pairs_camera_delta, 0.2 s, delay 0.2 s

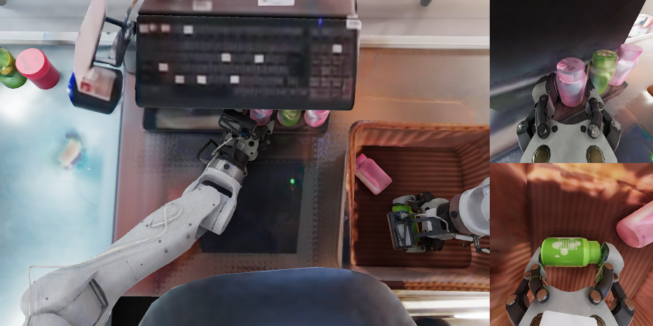R 335 133 926, -42 27 87, -12 -96 24, 97. L 37 -117 953, 45 -85 28, 89 44 -11, 51. Camera 958, 0 -24 -97

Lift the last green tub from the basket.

R: position x=+0 y=+0 z=+0 rotation rx=+0.0 ry=+0.0 rz=-0.1 grip=-28 | L: position x=+0 y=+0 z=+0 rotation rx=+0.0 ry=+0.1 rz=+0.0 grip=-15
